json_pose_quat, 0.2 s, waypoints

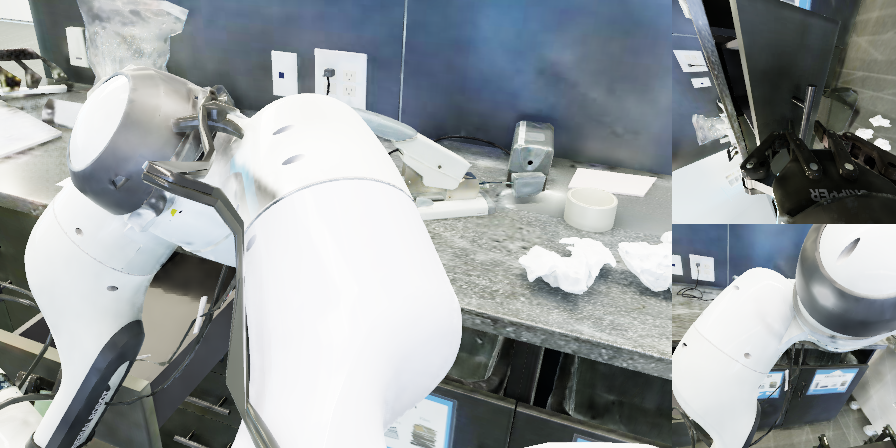R 270 631 -112, 80 25 -55, -56 -4 -83, 41. Camera -143 -21 571, 78 38 -49, 43 -90 0
{"arm": {"position": [0.270, 0.631, -0.112], "rotation": [0.401, -0.674, 0.566, -0.254], "gripper": 0.041}}

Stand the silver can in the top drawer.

{"arm": {"position": [0.264, 0.628, -0.092], "rotation": [0.404, -0.672, 0.566, -0.253], "gripper": 0.040}}
